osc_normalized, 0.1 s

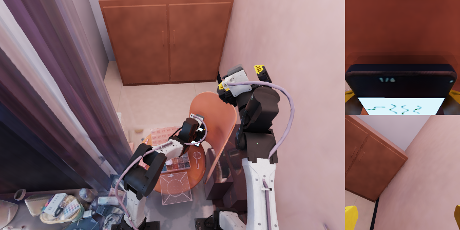R 342 -224 534, 99 -9 10, -13 -78 61, 93. L 442 -134 125, 73 -46 -50, -54 -84 0, 75. Camera -111 17 894, 65 -3 -76, -6 -100 -2

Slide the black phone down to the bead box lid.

[0.000, 0.000, 0.000, 0.000, 0.000, 0.000, -0.99, 0.000, 0.000, 0.000, 0.000, 0.000, 0.000, 0.14]
